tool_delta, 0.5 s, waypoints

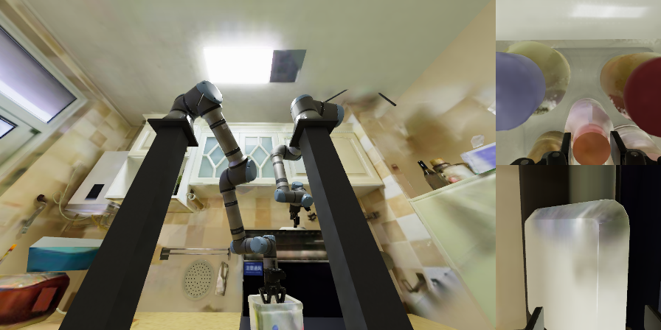R 334 -219 1113, 0 65 76, 0 76 -65, 87. L 123 210 935, 0 100 0, -98 0 -20, 38. Camera 305, 0 -55 83, 100 0 0

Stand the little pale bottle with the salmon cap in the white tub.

R500500500500500500501 L500500502500500500515
